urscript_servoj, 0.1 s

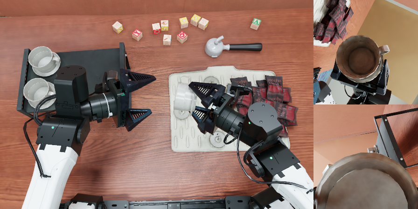R joints 26 54 31 12 -27 95, 271 -43 272, 61 77 -17, -24 -2 -97, 93. L joints -8 65 56 -28 58 -81, 268 69 310, 31 -90 -31, 47 -14 87, 100. Camera 25 36 895, 35 2 -94, -3 -100 -3
servoj([0.4479, 0.9341, 0.5347, 0.2120, -0.4739, 1.6652]) # right
rq_move(20) # right
servoj([-0.1362, 1.1278, 0.9834, -0.4892, 1.0079, -1.4176]) # left
rq_move(1) # left

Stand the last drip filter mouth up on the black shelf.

servoj([0.4462, 0.9028, 0.5221, 0.2569, -0.5298, 1.6788]) # right
rq_move(124) # right
servoj([-0.1752, 1.0903, 0.9075, -0.3915, 1.0154, -1.5394]) # left
rq_move(0) # left
